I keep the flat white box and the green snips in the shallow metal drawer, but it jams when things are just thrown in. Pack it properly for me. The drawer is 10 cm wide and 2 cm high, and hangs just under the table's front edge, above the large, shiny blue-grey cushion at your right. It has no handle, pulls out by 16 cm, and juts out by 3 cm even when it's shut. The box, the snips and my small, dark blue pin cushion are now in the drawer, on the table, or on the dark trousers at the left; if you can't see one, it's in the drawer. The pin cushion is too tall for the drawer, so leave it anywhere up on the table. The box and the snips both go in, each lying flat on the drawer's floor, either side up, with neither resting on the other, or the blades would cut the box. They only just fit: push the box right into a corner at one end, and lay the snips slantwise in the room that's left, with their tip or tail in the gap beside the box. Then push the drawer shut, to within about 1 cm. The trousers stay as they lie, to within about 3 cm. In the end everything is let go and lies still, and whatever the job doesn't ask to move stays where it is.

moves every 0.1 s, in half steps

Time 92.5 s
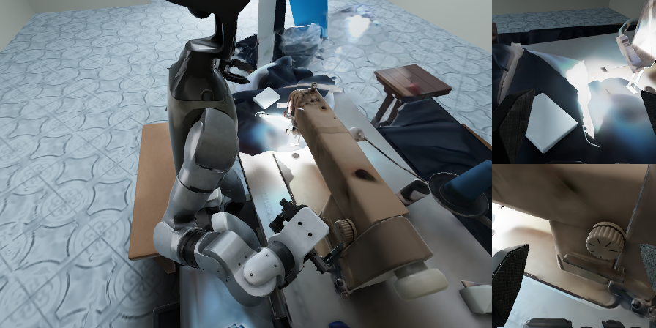C551 R536605296576529558560503420083e466608291 L504606429596523486486496401083e445615398

R486524486491504515500
R472546471483510532500
R459568457476516547500
R455574454473516550500
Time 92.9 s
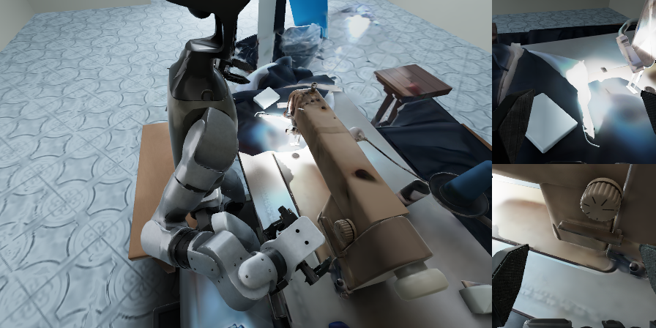C551 R531614291572549550554506416083e462604289 L504606429596523486486496401083e445615398

R451578451471516552500
R452580449469516554500e475452478
R450580447469518554500e484454477
R450580449469518554500
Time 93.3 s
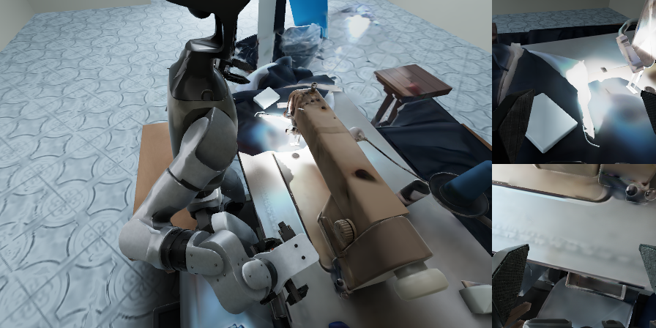C551 R522628283555577533544506410083e458597285 L504606429596523485486496401083e445615398

R448580447469520554500
R444580444469520556500
R450568449474518548500
R457556456477516541500
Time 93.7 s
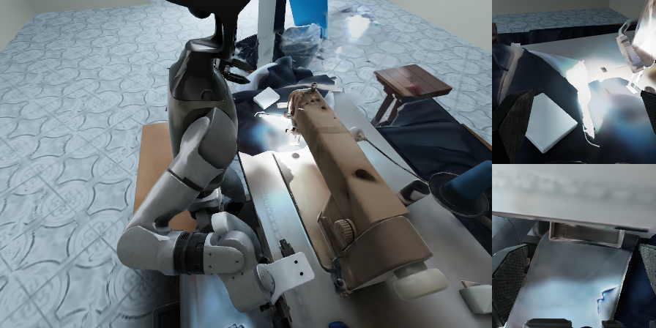C551 R514640275531594515534503406083e461593281 L504606429596523485486496401083e445615398

R472532473486510524500
R486514484492506511500
R495502491
R499500492
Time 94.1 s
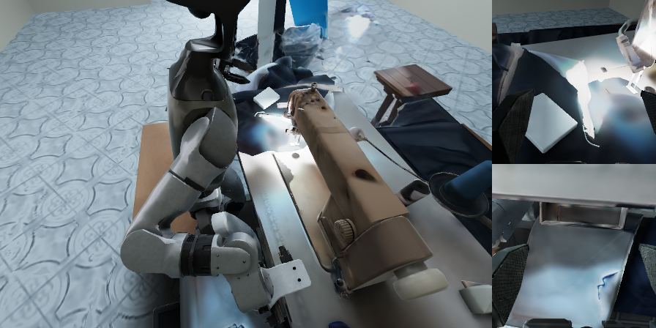C551 R512644273524597511531503405083e462593280 L504606429596523485486496401083e445615398

R499498492
R501498492
R501498492
R501498494
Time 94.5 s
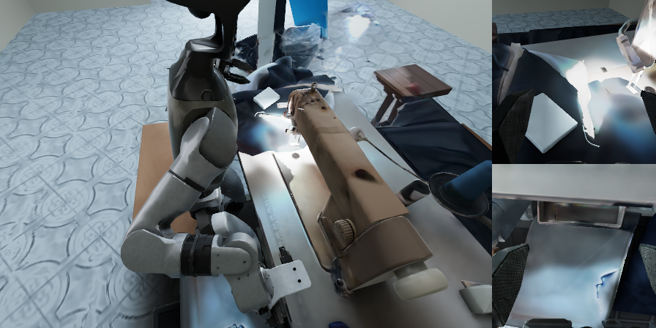C551 R512644273524597510531502405083e462593280 L504606429596523485486496401083e445615398

R501498496
hold
hold
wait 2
R517512509496506510466
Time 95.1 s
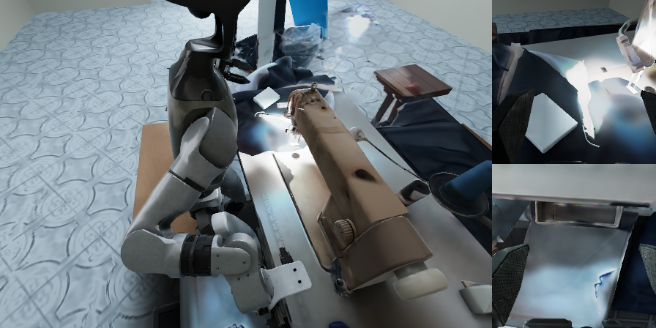C551 R512643272524597509530501405076e463593280 L504606429596523485486496401083e445615398

R536526516495514519466
R524542516497514518479
R495554505498510514500
R484564501501504508500
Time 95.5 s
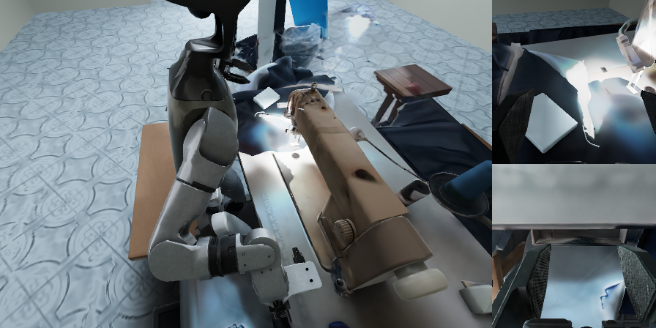C551 R516650274517598505524501403049e471598279 L504606429596523486486496401083e445615398

R498564502
R501556504
R501546504
R490526500
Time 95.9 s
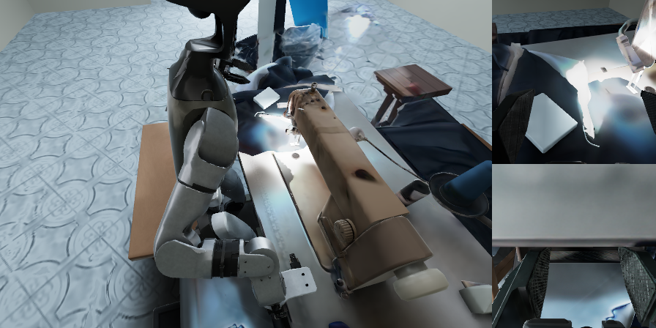C551 R516659274516599505524501403049e471601281 L504606429596523486486496401083e445615398

R478514498
R453506492
R435504487
R425500486
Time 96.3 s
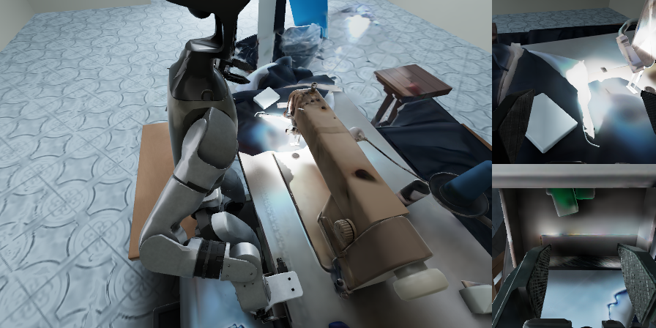C551 R508660272516599505525501403049e464599283 L504606429596523486486496401083e445615398

R422498483
R416498482
R414500482
R414500480
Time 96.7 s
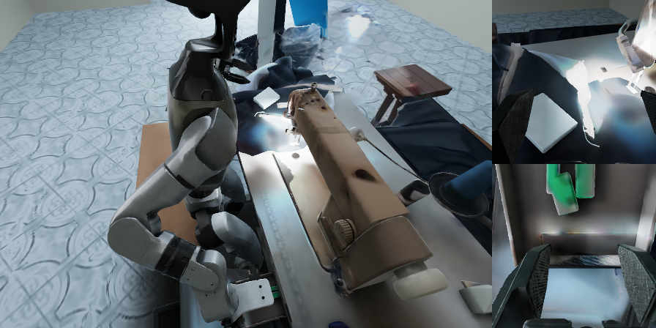C551 R493660268517598505525500403049e453593287 L504606429596523486486496401083e445615398

R410502479
R422502481
R434502485
R459502491
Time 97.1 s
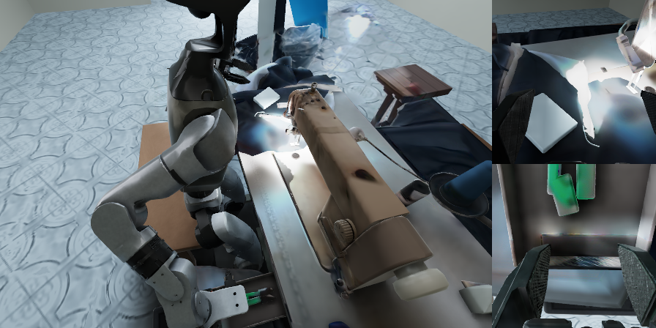C551 R482660265518598505526501403049e448590291 L504606429596523486486496401083e445615398

R474500496
R484500499
R486500500
R486500500
R486500500
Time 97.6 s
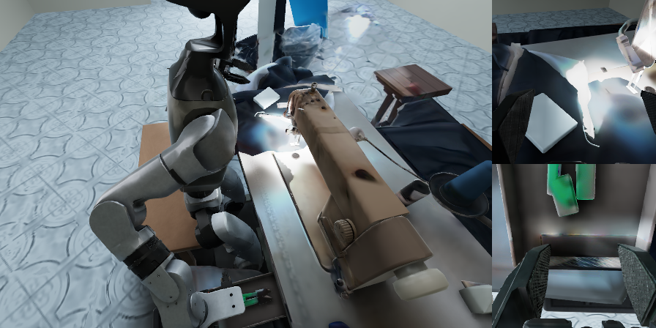C551 R481660265518598505526501403049e448589291 L504606429596523486486496401083e445615398

R488500500
R490502500
R494502501
hold
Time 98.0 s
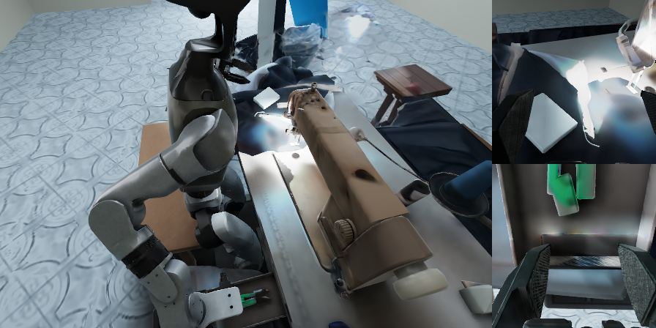C551 R480660265517598505525501403049e448589291 L504606429596523486486496401083e445615398

hold
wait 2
R523482510501502492500
R546464518505502483500
R579460527507504471500
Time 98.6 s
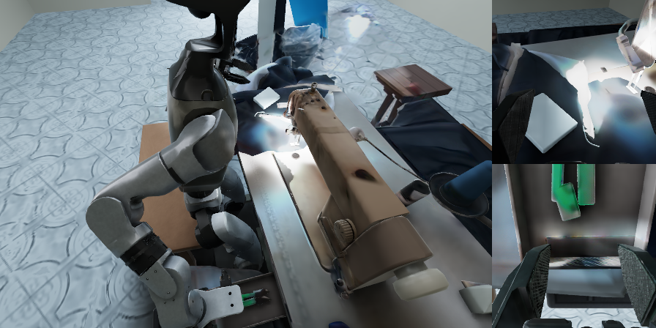C551 R482657266521598505523500403049e447589292 L504606429596523486486496401083e445615398

R604468531508504463500
R598480530508504467500
R585482524507502471500
R552486515503500482500
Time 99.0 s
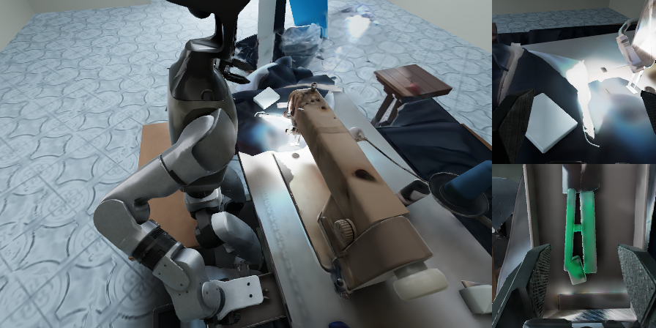C551 R495654270536593508521501402049e448592293 L504606429596523486486496401083e445615398

R531490509502500488500
R519494505501498492500
R517494505501498494500
R518494503501498494500
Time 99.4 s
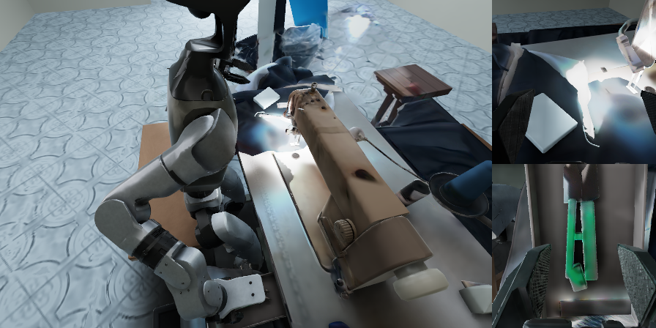C551 R496654271537592508520501402049e448592293 L504606429596523486486496401083e445615398

R518494503501498494500
R516494503
R510496502
R506498503
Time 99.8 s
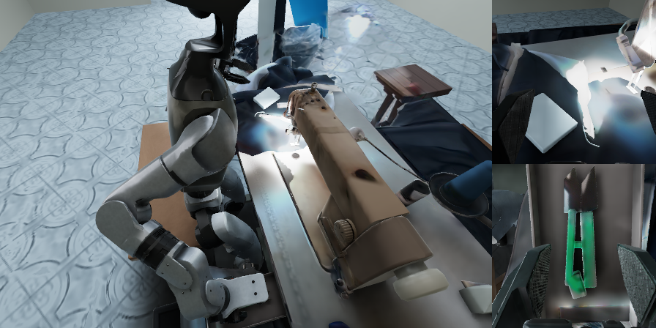C551 R498653271539592509521501402049e448592293 L504606429596523486486496401083e445615398

hold
hold
hold
hold
R506500503
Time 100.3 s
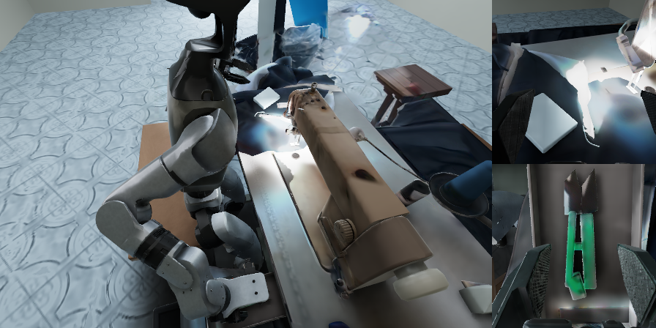C551 R498653271539591509521501402049e448593293 L504606429596523486486496401083e445615398

R512500504500504500500
R510516504
R504530503
R496536499
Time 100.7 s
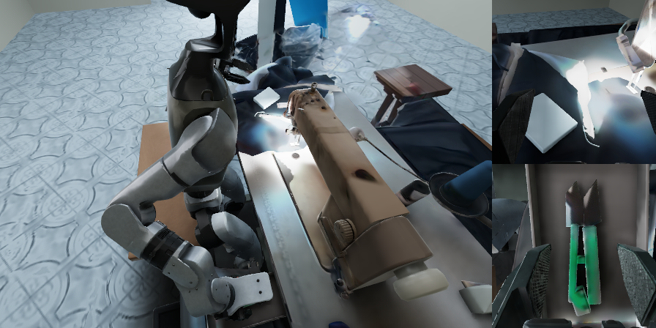C551 R501656272541591509519502402049e450595293 L504606429596523486486496401083e445615398

R492534497
R492524497
R492520497
R494512497500498502460
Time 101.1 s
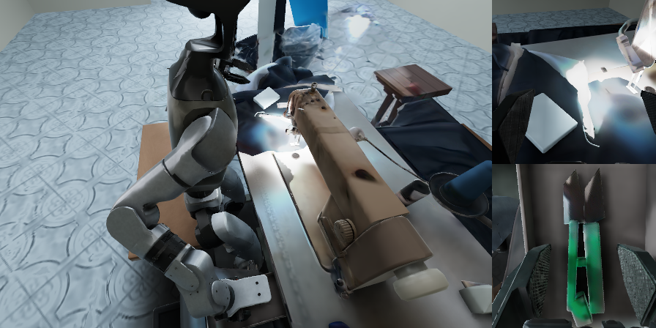C551 R500659272541591509519502402042e451596293 L504606429596523486486496401083e445615398

R496508497500498502460
R496504499498498502473
R496502499498498502489
R496502499498498502489
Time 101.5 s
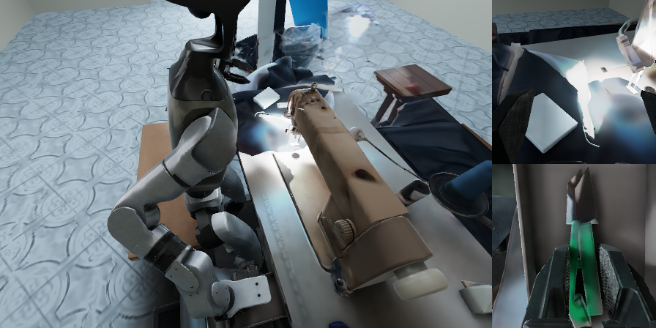C551 R500660272541591509519501402020e451597293 L504606429596523486486496401083e445615398

R496502501500498502489
R496502499
R496502499
R496502499
R496502499
R496502499
R496502499
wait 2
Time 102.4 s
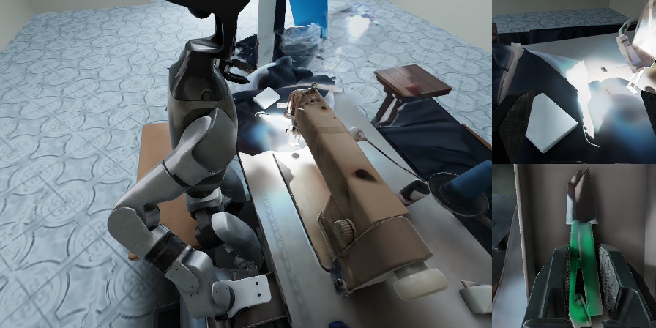C551 R500660272540591509520501402020e451596293 L504606429596523486486496401083e445615398

R496502499
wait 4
R498472500
R498444500
R510410500
R524394504501498492490
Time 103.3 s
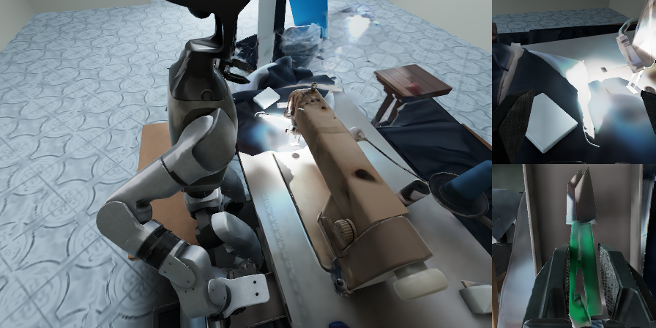C551 R498651271537593508519501402020e449592292 L504606429596523486486496401083e445615398

R555418511501480494490
R585444516501462494490
R610474522503446494490
R615490525503442494490
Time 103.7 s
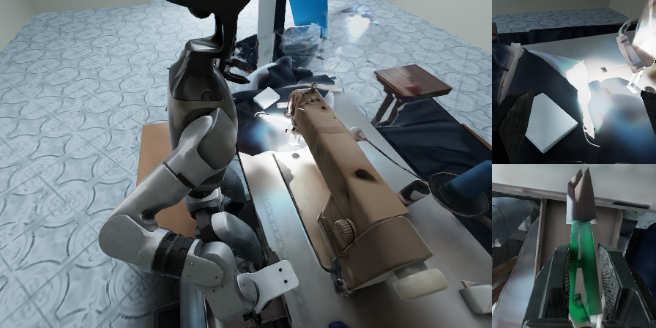C551 R513642273536592517542500409020e457589283 L504606429596523486486496401083e445615398

R615500525503440496490
R612502523502440498490
R593502515502450498490
R573504514502460498490
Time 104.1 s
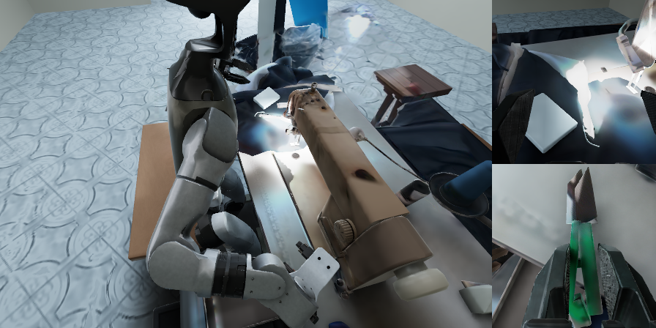C551 R531643277528591529569501428020e475591274 L504606429596523486486496401083e445615398

R541514509500476498490
R522522504501488496490
R510524504
R513518504501498494490
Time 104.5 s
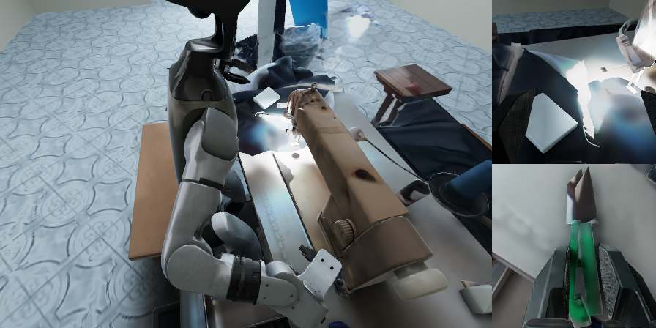C551 R532648277524592531574504432020e479592274 L504606429596523486486496401083e445615398

R516508503499496494490
R516502503499496494490
R514500502501498494537
R512500502501500496537
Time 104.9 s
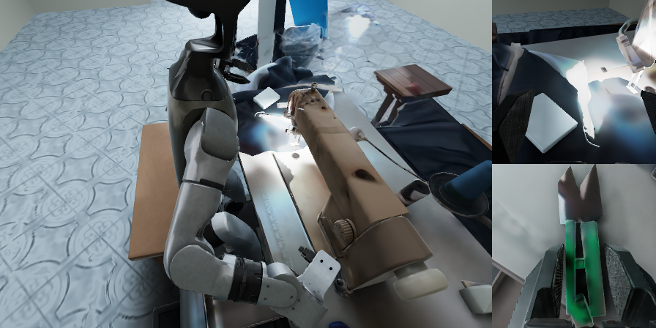C551 R533650277524592532575503433039e480593275 L504606429596523486486496401083e445615398

R513494504501500494527
R514494502499500494507
R514494502
R514494502
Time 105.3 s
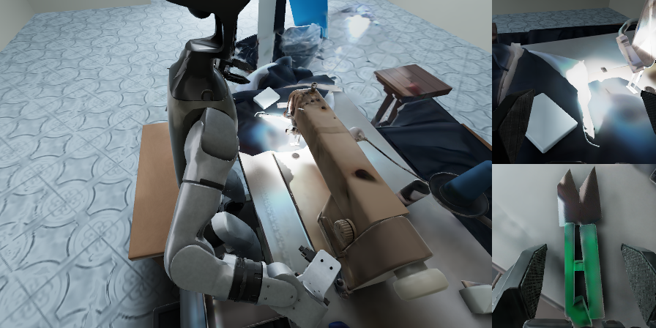C551 R533650277525592531574502433055e480594275 L504606429596523486486496401083e445615398

R510494502
R508494503
R506494503
R506494501
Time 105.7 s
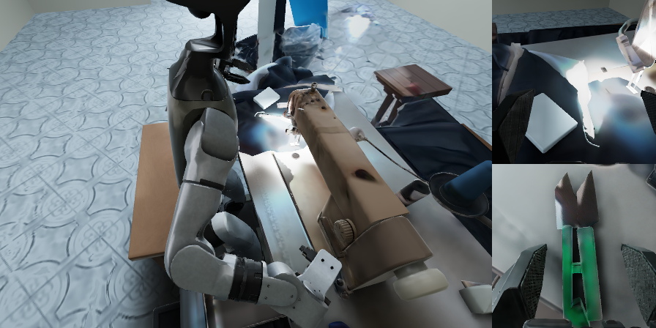C551 R534650278526591531574501433055e480594275 L504606429596523486486496401083e445615398

R504496501
hold
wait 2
R498472500505500497500 L513514510497488516500
R492446497510500491500 L525528520497476530500
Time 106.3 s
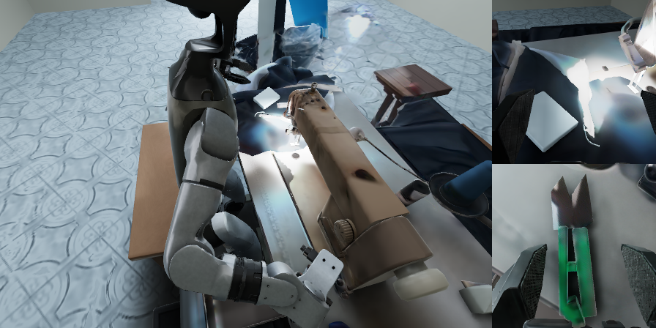C551 R534647277528591531574500433055e479593274 L505607429595528488489495401083e446615400

R483444519514482490510 L538542529495466544500
R476456545514466490510 L541548533494460550500
R472470568513450492517 L541554535491456555500e544478578
R467480578511446494512 L539558537491454557500
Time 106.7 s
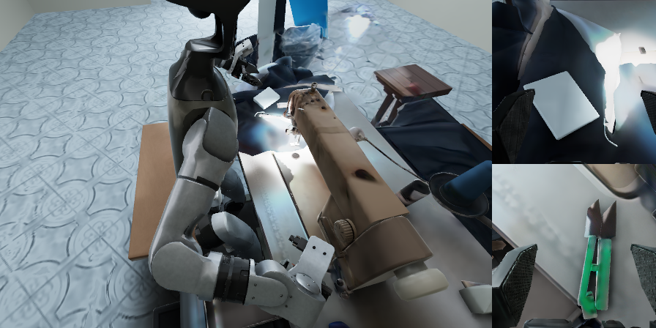C551 R530640284525587542586500450073e475590274 L513614436584553510515495401083e450612410

R469488568509452495512 L533562532488454559500
R470494558508462499507 L535564520484458558500
R480498533504478501500 L533546508484464550500e539426571
R487502516504490503500 L531534507485466544500
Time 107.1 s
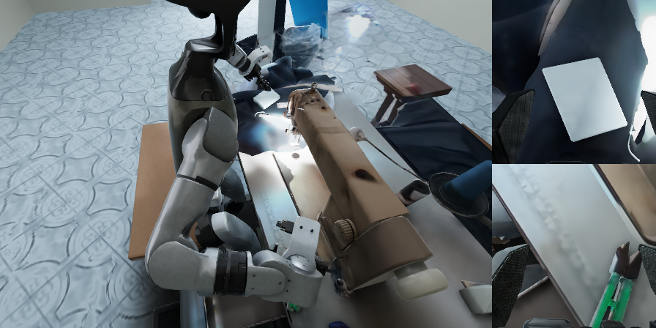C551 R527638293518585550595499468082e474590274 L519623442562575525536502407083e456603422

R491504503 L515522507485474530500
R492504501 L500520498486484514500
R494504499 L500506498494494501500
R494504499 L504494501
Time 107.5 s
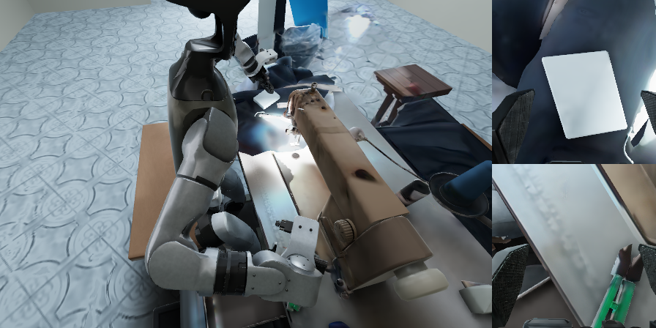C551 R527638293517584551595500470082e474590274 L520626442551582525544501410083e459598426

R494504499 L504494501e497492504
R496502497 L504492501
L504492501
L504494501
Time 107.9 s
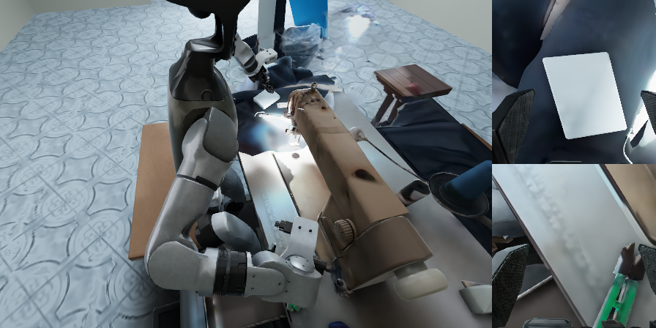C551 R526638293516585551595501469082e474589274 L520626442552582526545500411083e458597426

L502496500
hold
hold
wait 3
L502516500503482496500
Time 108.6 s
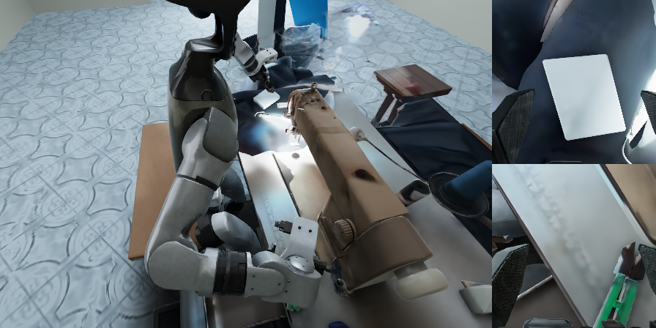C551 R526638293516585551595501469082e474589274 L520626442552581527546500411083e458598426

L502530500505464493500
L502536498506458491500
L502532500506462491500
L501532506507476495500
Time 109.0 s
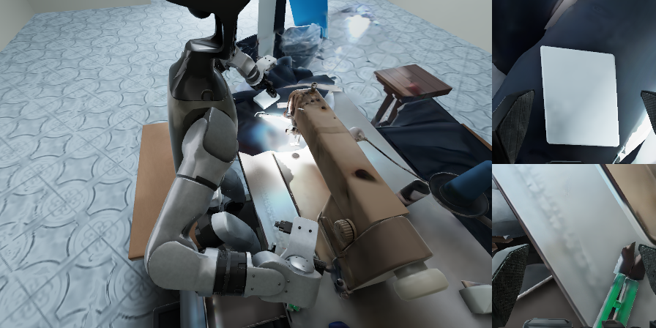C551 R526638293516585551595501469082e474589274 L521631441550578538564497423083e458605421

L499538504504490499500
L499534504506498503500
L498534502
L500526502
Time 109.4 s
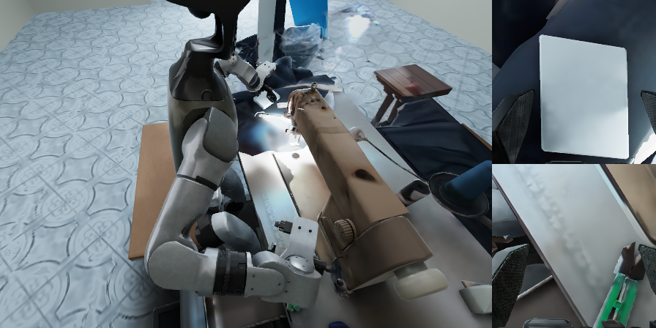C551 R526638293516585551595501469082e474589274 L521637442548577541566499425083e457608418

L498520502
L498514500502500500473
L498510500500500500473
L500506498500500500484
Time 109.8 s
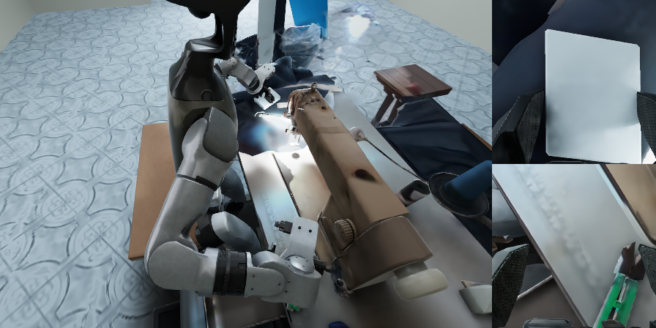C551 R526638293516585551595501469082e474589274 L521638442548577541566499425067e457609417

L500504498500500502489
L500504498502500502489
L501504496500500502489
L501502496
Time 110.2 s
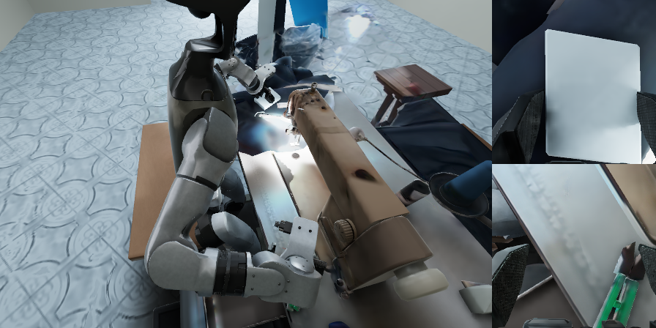C551 R526638293516585551595501469082e474589274 L521639442548577542566499425067e457609417

hold
hold
hold
L499482496500506500490
L497462493500510500490
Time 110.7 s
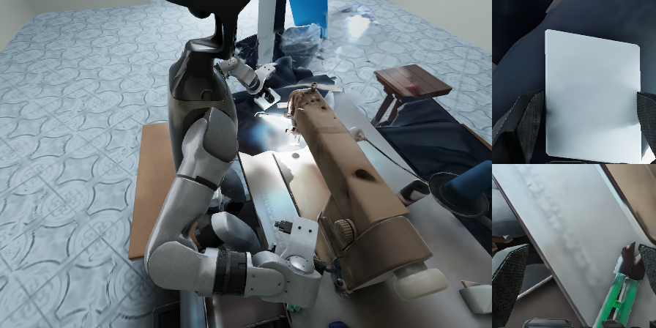C551 R526638293516585551595501469082e474589274 L521637441548578541565500424067e457609418

L494450487500518498490
L493452481498524498490
L494470485498518498490
L499482492498510498490
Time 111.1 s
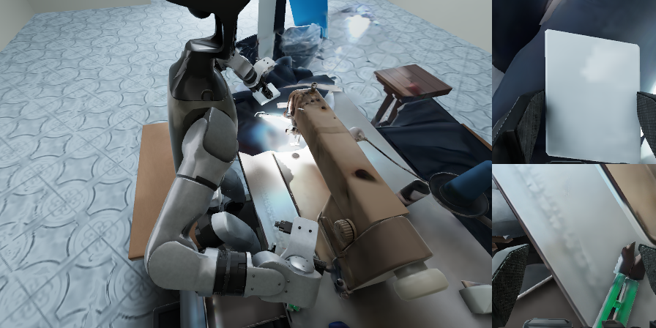C551 R526638293516585551595501469082e474589274 L519631439552578535556500417067e455605421

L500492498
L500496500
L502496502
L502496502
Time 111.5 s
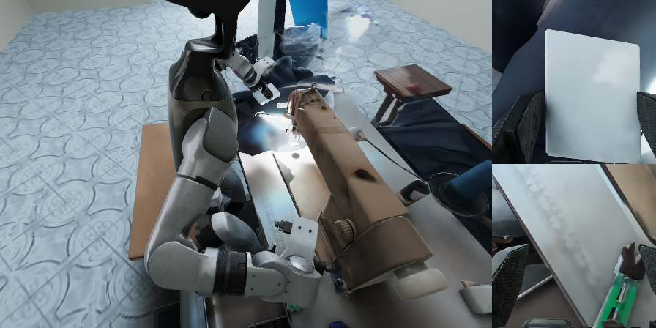C551 R526638293516585551595501469082e474589274 L519631439553578535555500417067e455604421

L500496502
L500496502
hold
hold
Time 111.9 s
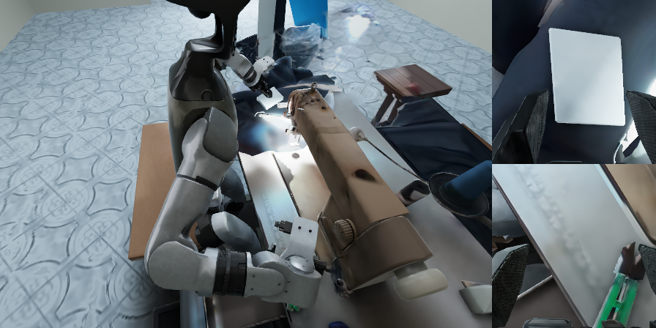C551 R526638293516585551595501469082e474589274 L519630439553577535555499417058e455604421

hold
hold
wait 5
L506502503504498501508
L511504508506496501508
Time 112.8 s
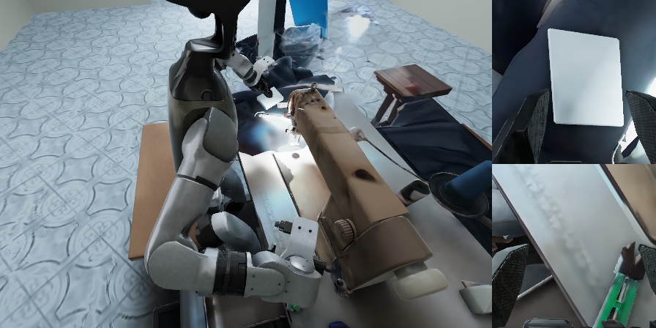C551 R526638293516585551595501469082e474589274 L520630439553577535555499417060e456604421

L516506511510494502516
L516512515512492504512
L516512515512492504515
L514512514512492504509
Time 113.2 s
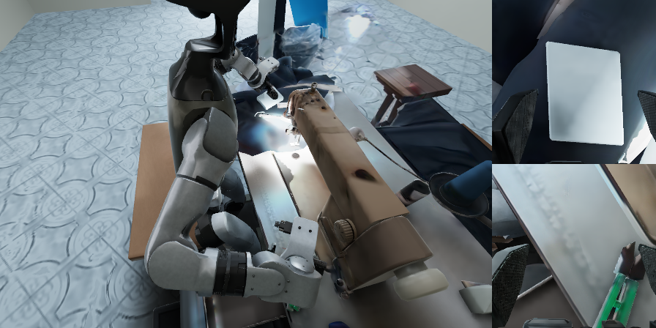C551 R526638293516585551595501469082e474589274 L523631440552575541558504419079e459606421

L508524511508494503505
L503534507506496503500
L499536506
L499532504
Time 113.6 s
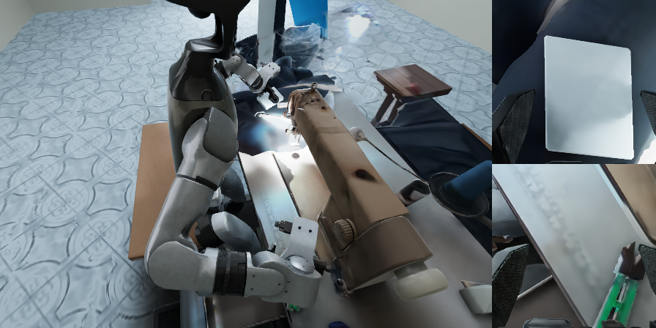C551 R526638293516585551595501469082e474589274 L524636441549575544560507420082e460608419

L499524504
L500518502
L500510502502500500466
L500504502502500500466
